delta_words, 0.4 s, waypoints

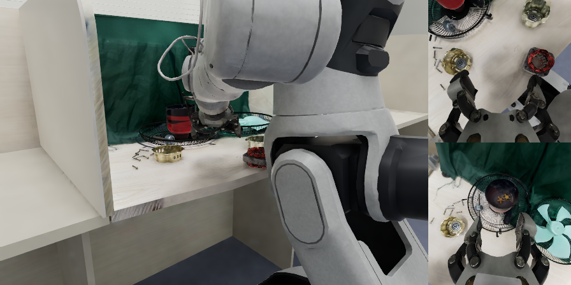R -49 110 1039, -65 60 46, 52 -8 85, 76. L 11 196 787, 8 68 73, 99 3 -13, 113. Camera 298, 0 27 96, 100 -1 0

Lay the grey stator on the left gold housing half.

R right 110 up 8 away 71 cw 8 tipleft 4 open 26 L right 94 down 22 away 25 tipnear 3 cw 17 close 1
